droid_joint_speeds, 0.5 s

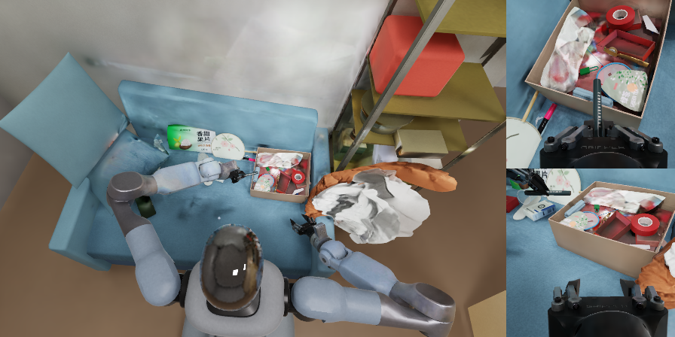R joints 22 -2 -97 129 69 -2 16, 396 -235 162, 69 37 -62, 47 -88 0, 60. L joints -34 -53 87 -89 -64 24 12, 602 34 165, 40 -46 -79, -91 -30 -28, 12. Camera -105 -42 1425, 51 2 -86, 8 -100 2

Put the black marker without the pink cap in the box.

[0.00, 0.00, 0.00, 0.00, 0.00, 0.00, 0.00, 0.42, -0.03, -0.35, 0.02, 0.35, 0.18, -0.17, 0.22, 1.00]
